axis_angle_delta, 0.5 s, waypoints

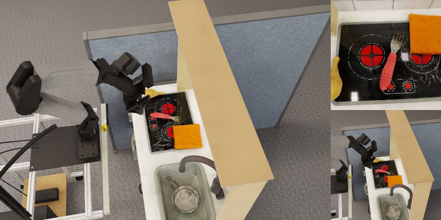R 208 59 143, 59 -3 -80, -4 -100 1, 66. Camera 189 -686 1124, 9 58 -81, 99 -17 -1

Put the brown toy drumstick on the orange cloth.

position: -0.8 10.5 0.7; rotation: -0.08 -0.43 -0.90 7.5; gripper: 6.6
